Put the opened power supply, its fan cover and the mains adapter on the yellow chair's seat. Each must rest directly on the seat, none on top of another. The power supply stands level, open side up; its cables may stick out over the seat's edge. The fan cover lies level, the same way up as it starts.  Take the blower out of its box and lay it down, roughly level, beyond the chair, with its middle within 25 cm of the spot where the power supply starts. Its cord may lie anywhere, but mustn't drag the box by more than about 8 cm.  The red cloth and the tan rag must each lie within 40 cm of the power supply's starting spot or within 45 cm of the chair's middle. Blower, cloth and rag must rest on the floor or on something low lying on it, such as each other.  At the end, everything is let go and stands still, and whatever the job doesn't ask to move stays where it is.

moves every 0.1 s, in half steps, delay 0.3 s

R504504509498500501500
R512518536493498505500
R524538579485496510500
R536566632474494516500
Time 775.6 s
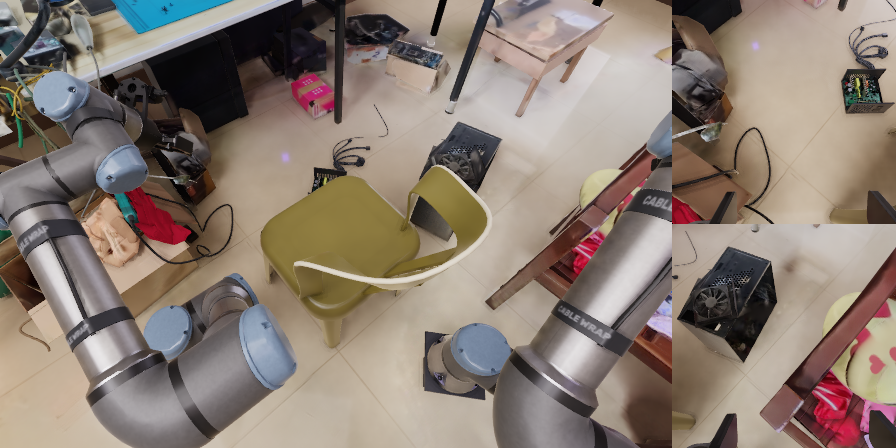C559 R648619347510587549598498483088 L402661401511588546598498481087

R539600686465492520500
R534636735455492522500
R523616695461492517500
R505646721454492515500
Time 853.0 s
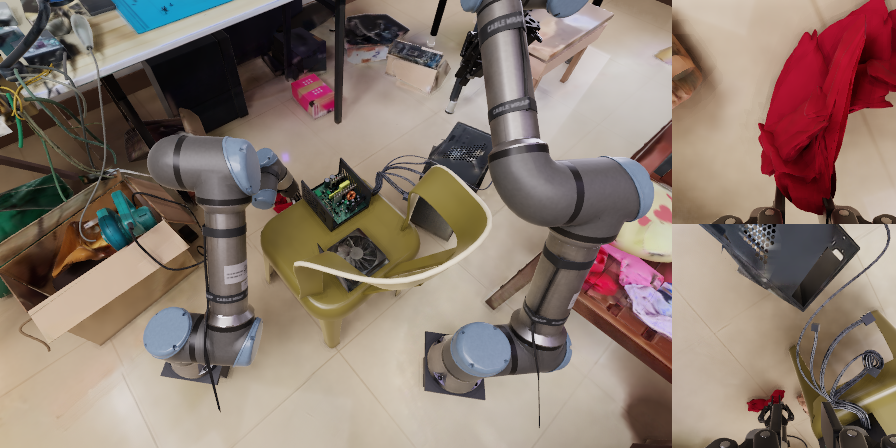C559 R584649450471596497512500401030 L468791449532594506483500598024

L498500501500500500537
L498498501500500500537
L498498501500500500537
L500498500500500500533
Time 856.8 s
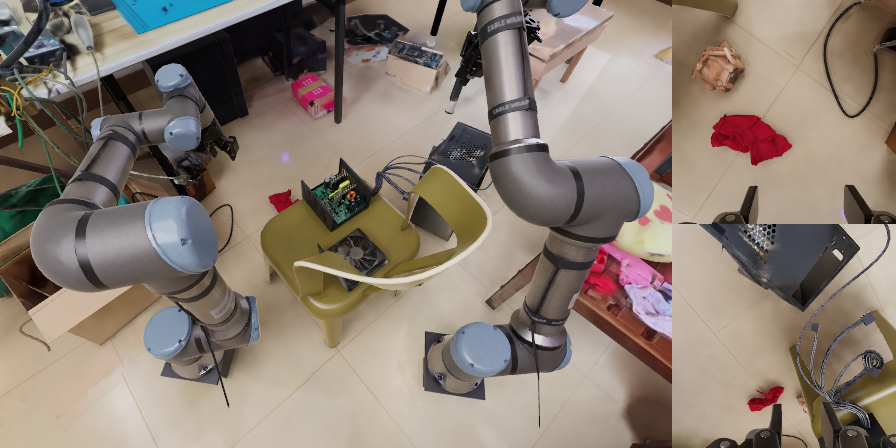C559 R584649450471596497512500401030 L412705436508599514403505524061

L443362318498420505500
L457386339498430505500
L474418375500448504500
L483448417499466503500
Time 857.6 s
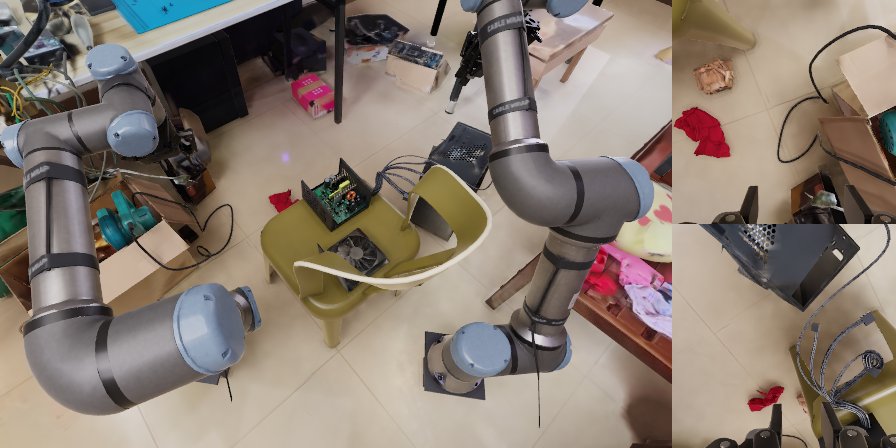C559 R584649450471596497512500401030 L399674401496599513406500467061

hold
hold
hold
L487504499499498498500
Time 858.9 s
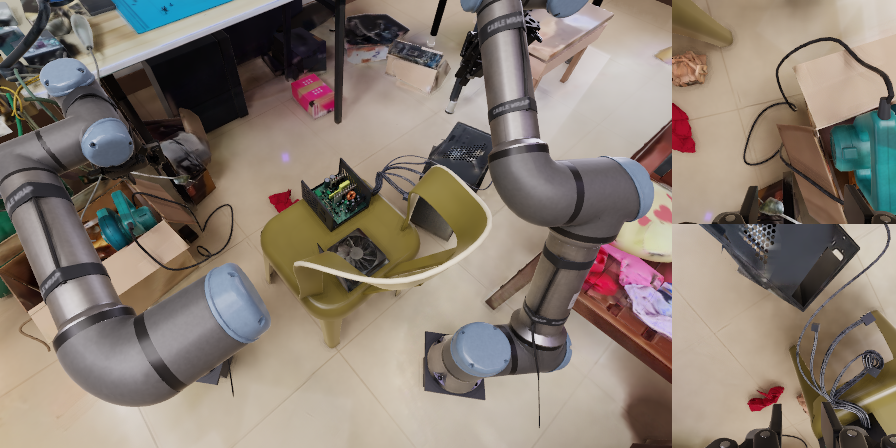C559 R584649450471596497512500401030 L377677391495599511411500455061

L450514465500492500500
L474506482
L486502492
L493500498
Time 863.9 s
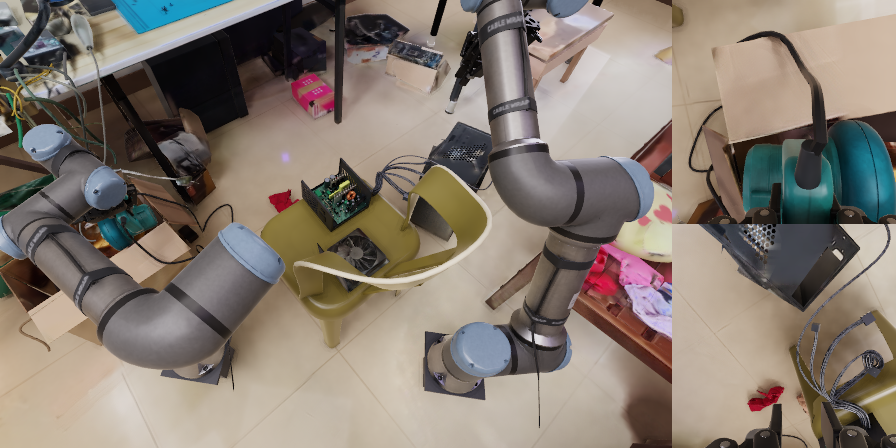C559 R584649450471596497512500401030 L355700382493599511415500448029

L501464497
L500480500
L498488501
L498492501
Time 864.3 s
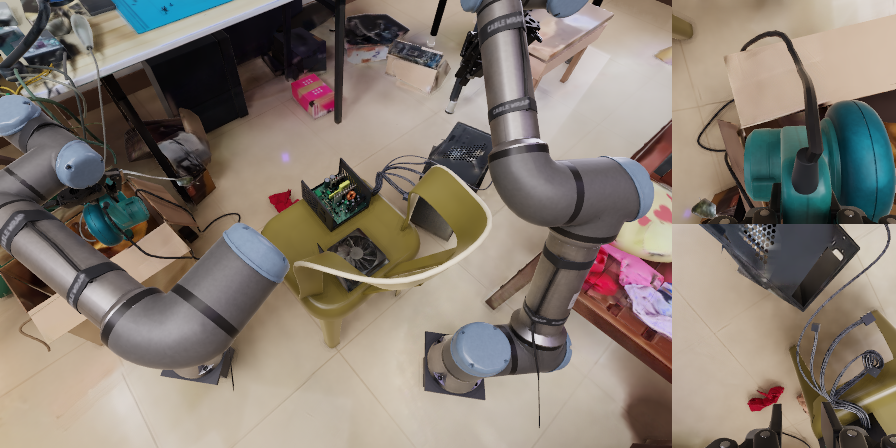C559 R584649450471596497512500401030 L355685381494599512412500452029

L498496501
hold
hold
L498496501
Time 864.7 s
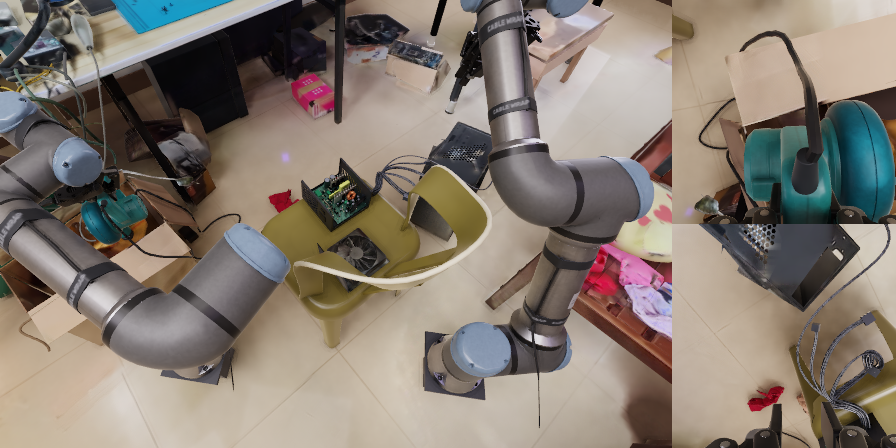C559 R584649450471596497512500401030 L355683380494599512412500453029

L494478502
L487452505498496501490
L479418506497494499490
L473384508497492499490
L469352508499490498490
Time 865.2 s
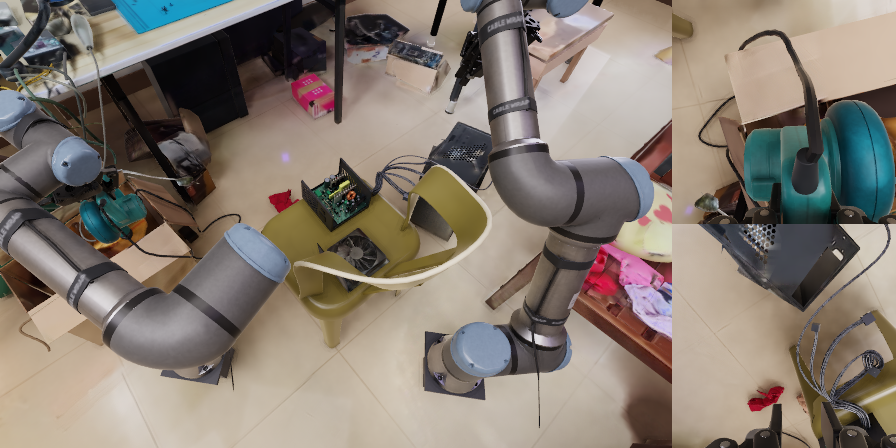C559 R584649450471596497512500401030 L355682381493599513412500453029

L468324506500488500490
L468304501500486500490
L473288497500484500490
L479282491500484500490
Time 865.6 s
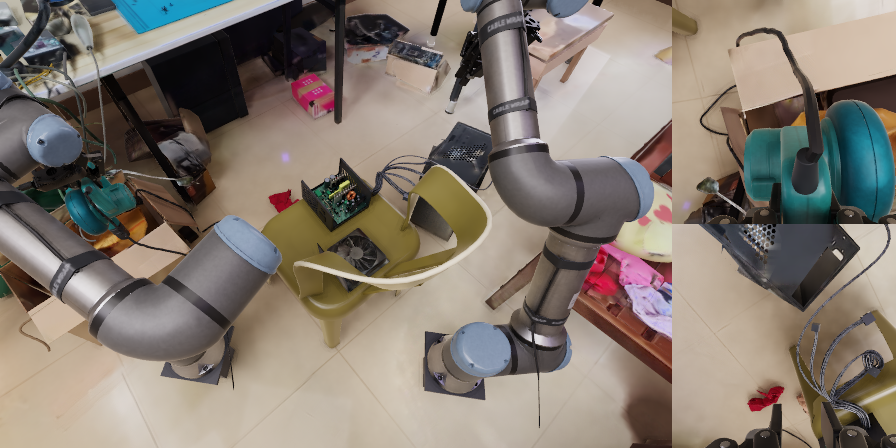C559 R584649450471596497512500401030 L352669382493599512413500450029

L488280485500484500490
L498284477499484498490
L508294471499484498490
L518308468499482498490
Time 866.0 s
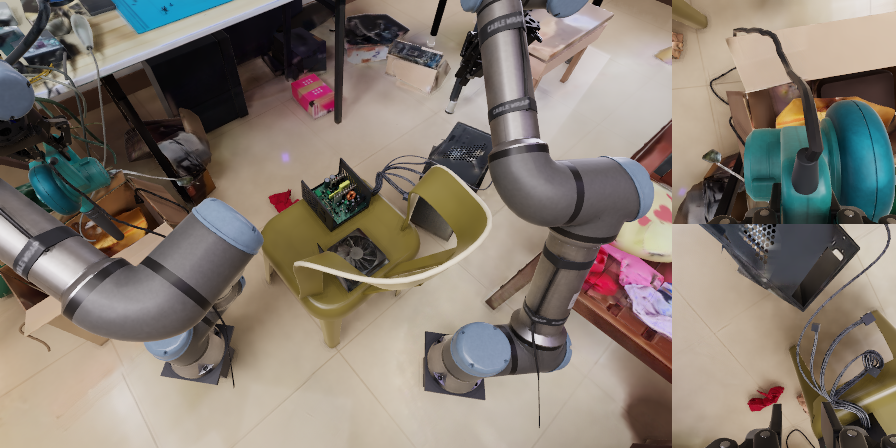C559 R584649450471596497512500401030 L349644382492599512416500445029

L526326462499484498490
L532346462498484501490
L534368461498486501490
L535390463498486501490
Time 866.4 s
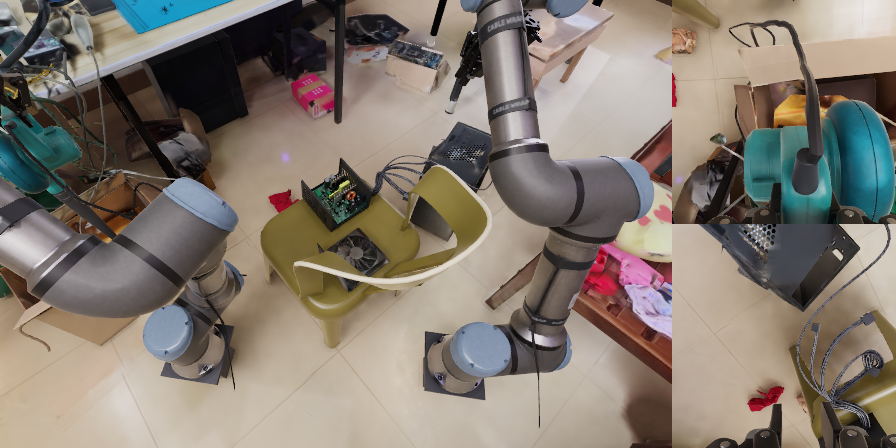C559 R584649450471596497512500401030 L349618379492599511420500440029

L534412466500488500490
L528432472499490498490
L522454479499492498490
L514472486
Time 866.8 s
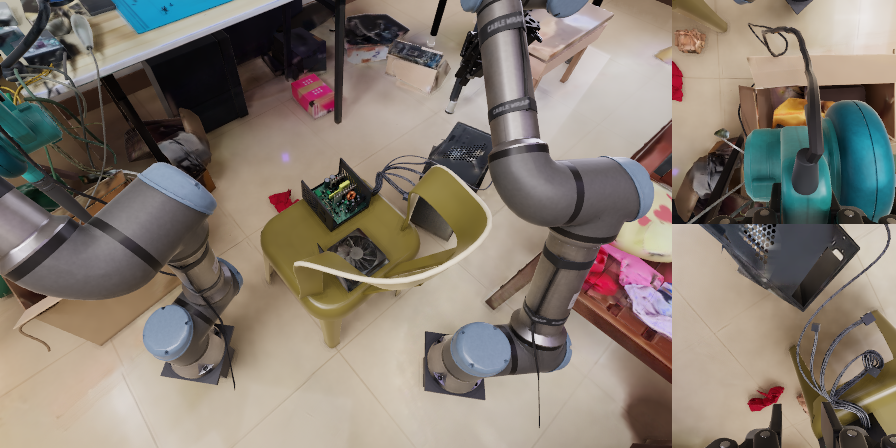C559 R584649450471596497512500401030 L353601374491599511424500435029

L508486493
L503494497
hold
hold
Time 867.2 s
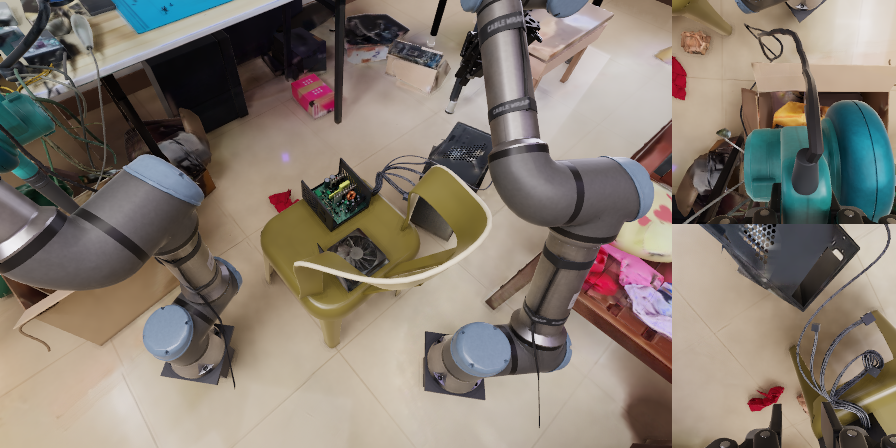C559 R584649450471596497512500401030 L356594371491599510426500433029

hold
L504504505
L522508517
L548516535500502500490
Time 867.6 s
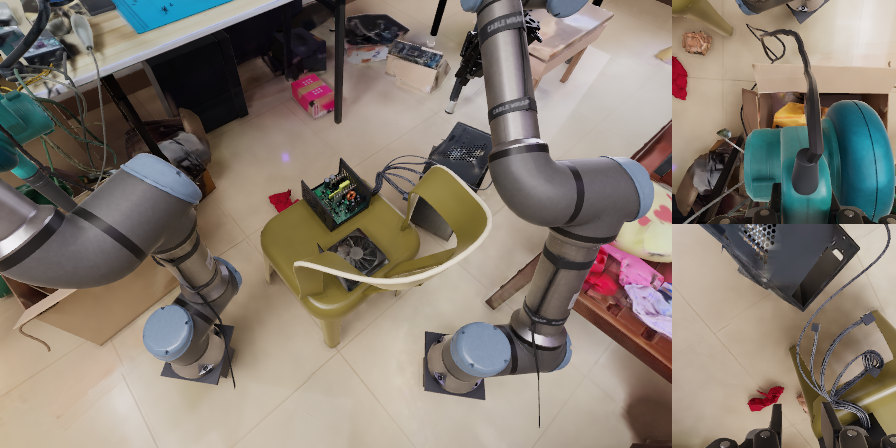C559 R584649450471596497512500401030 L356593371491599510427500432029

L579524555
L615532570500504500490
L645540577
L671548578497504499490
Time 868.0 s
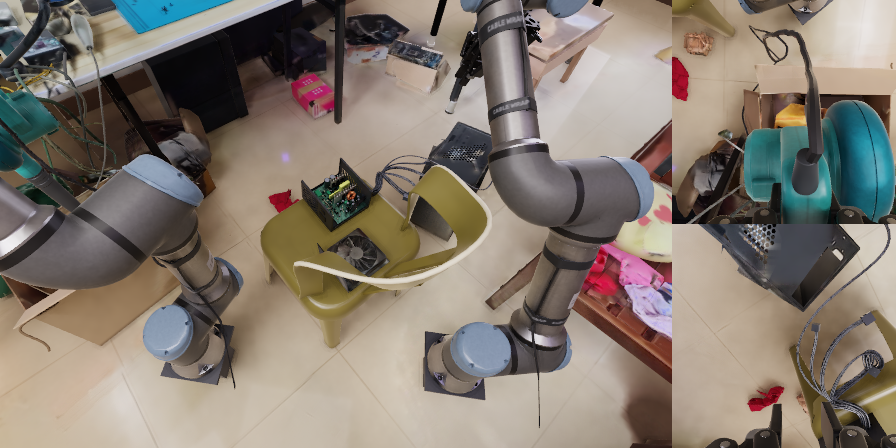C559 R584649450471596497512500401030 L358594373491599510427500432029

L690552571498506501490
L700556558
L699556544
L686552527503504501490
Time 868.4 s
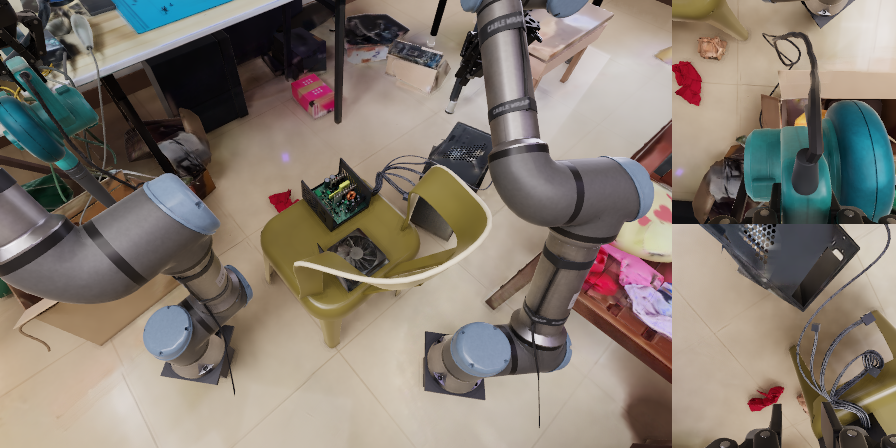C559 R584649450471596497512500401030 L374599382492599510426500433029

L660544514
L622534505
L579522500
L547514499
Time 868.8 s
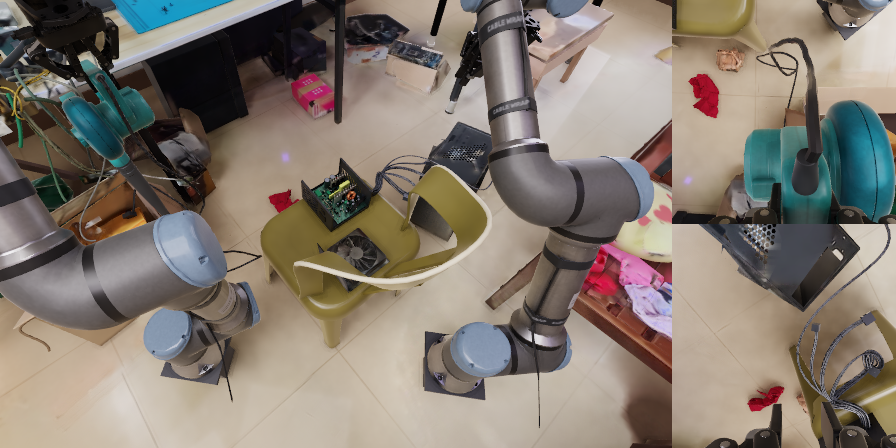C559 R584649450471596497512500401030 L397605388492599509425500434029

L525508499
L513504499
L506502498
hold
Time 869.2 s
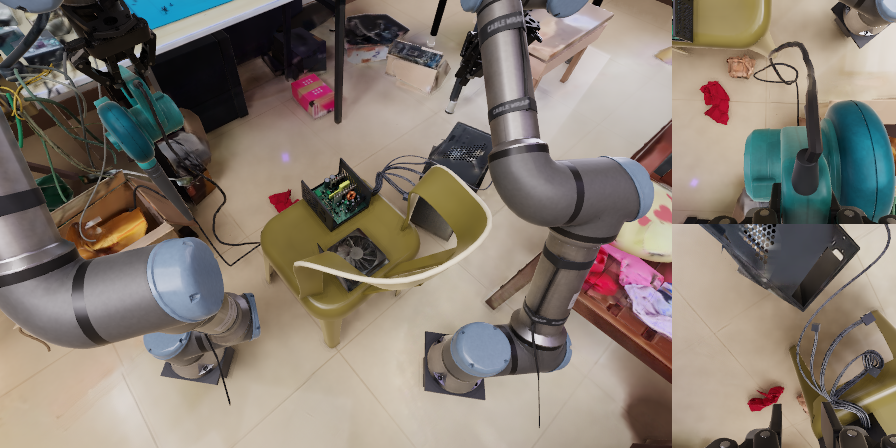C559 R584649450471596497512500401030 L409608389492599510424500435029

hold
hold
hold
hold
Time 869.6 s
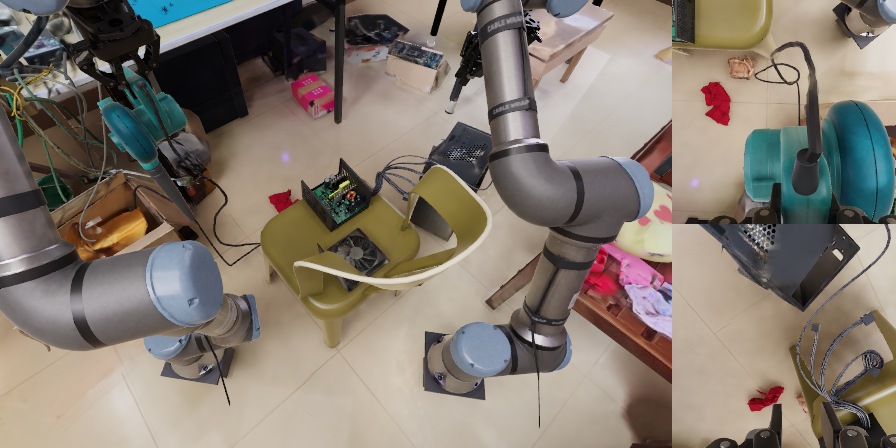C559 R584649450471596497512500401030 L410609388491599510424500435029

hold
L500500504
L502504516500496500490
L505508536501492497490
L510514560505486496490
L517520588506480493490
L526528612507472491490
L534536635508466488490
L544546654509460486490
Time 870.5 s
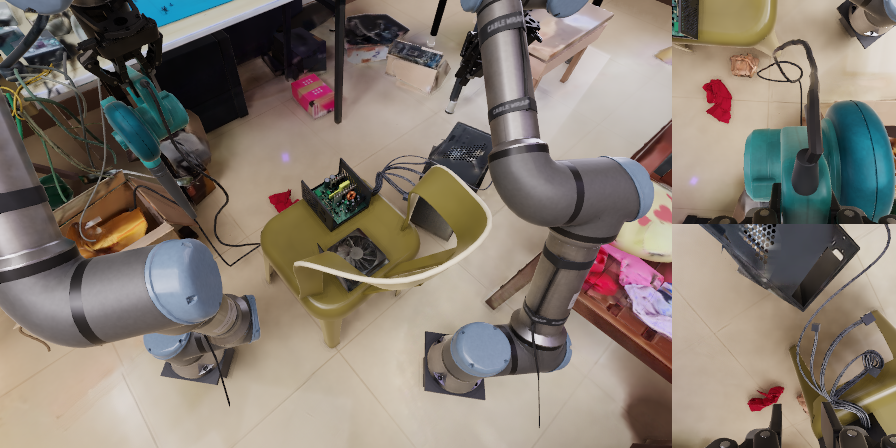C559 R584649450471596497512500401030 L410610392492599511426501433029

L556556674511456483490
L570566687509452479490
L583578700510448477490
L598590706510444475490
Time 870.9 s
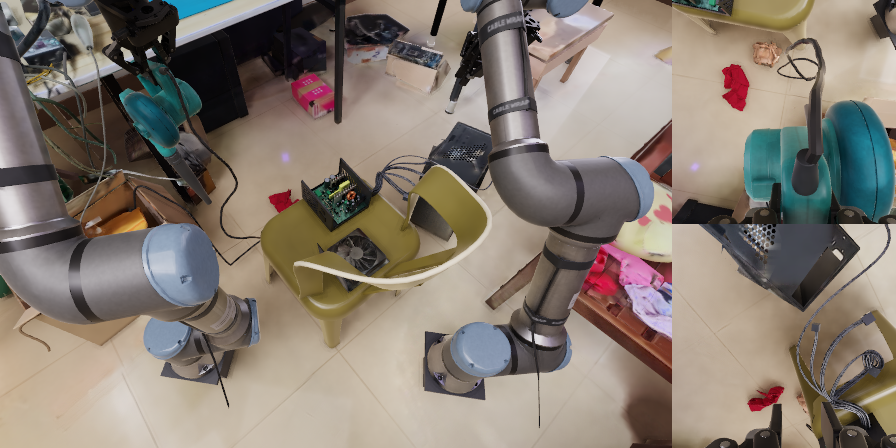C559 R584649450471596497512500401030 L414614407494599513436506424029

L615604711509440473490
L594584661505454479490
L606592659504452477490
L618602658503450475490
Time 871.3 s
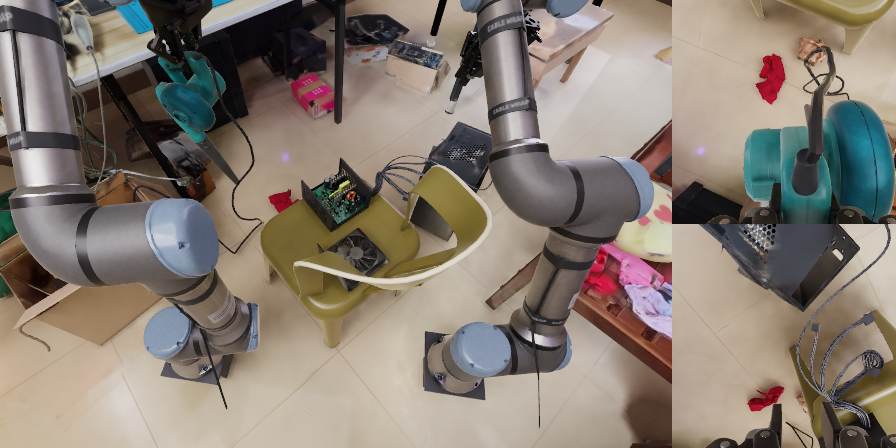C559 R584649450471596497512500401030 L423622430500599517454515413029

L640620669503446473490
L615598634502456478490
L631612634500454477490
L644622629499452475490
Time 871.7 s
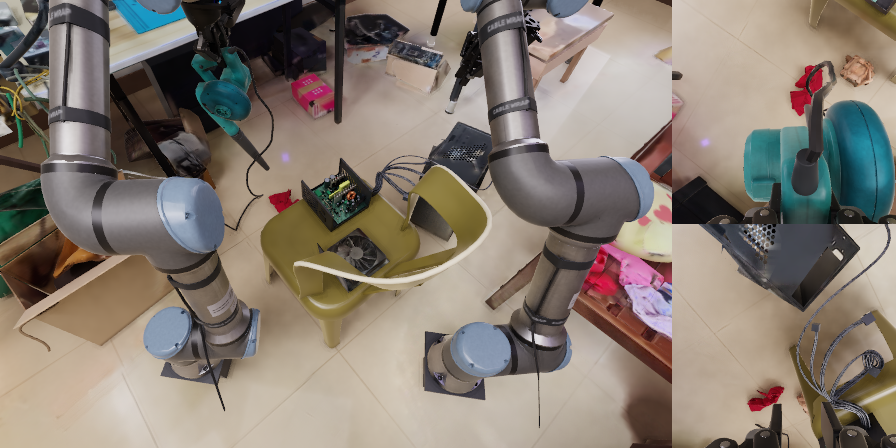C559 R584649450471596497512500401030 L435634450506598519475520405029

L665640634496448472490
L634614605497458475490
L646624601494456474490
L654630593494456474490
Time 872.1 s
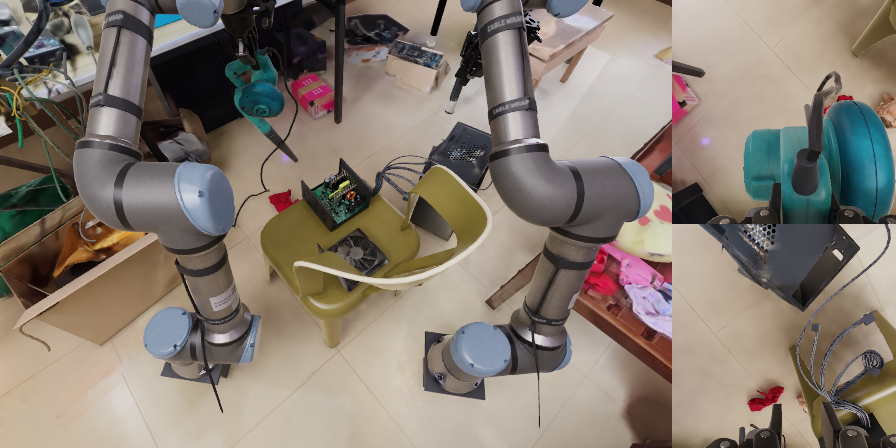C559 R584649450471596497512500401030 L451648467511597521496522402029

L667644590491452471490
L680654583489450472490
L681658574489450470490
L676654561487454473490
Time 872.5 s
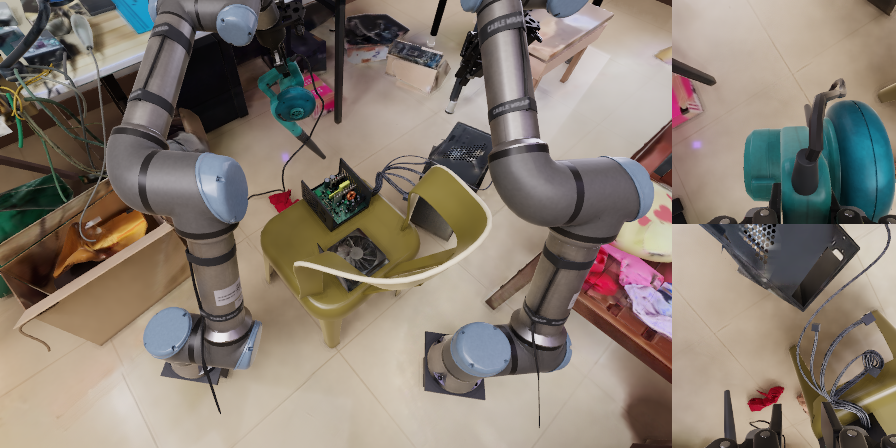C559 R584649450471596497512500401030 L468663480517596522517519403029

L666646548488458475490
L651634536489462476490
L634618526490466478490
L614600518491472482490
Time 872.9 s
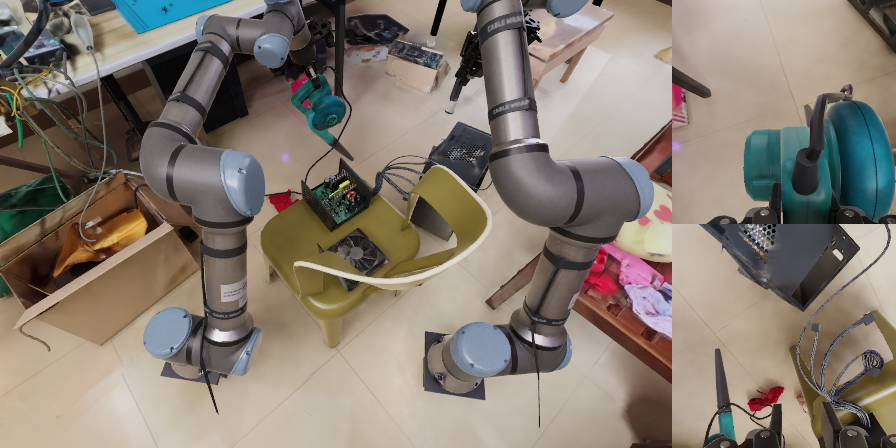C559 R584649450471596497512500401030 L489682489524595522538512408029

L590580512492478486490
L567560507494484490490
L544538502495490493490
L527520503496494495490
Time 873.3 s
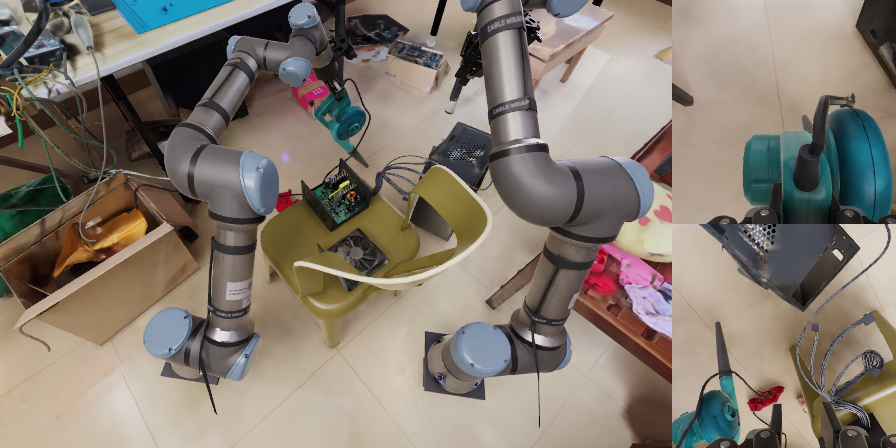C559 R584649450471596497512500401030 L505696493529593522552504414029

L515510501
L509502501
L504500500
L504500500
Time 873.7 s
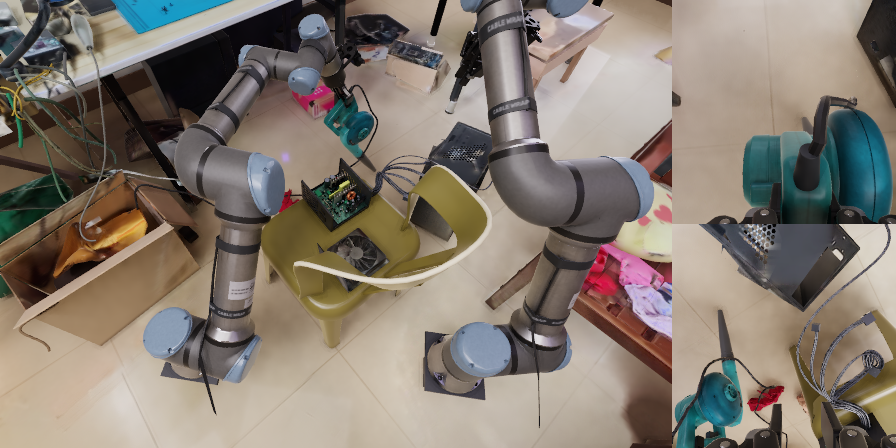C559 R584649450471596497512500401030 L511702494530593521556500417029

hold
L498502501
L487510501501500497490
L468524501504500494490
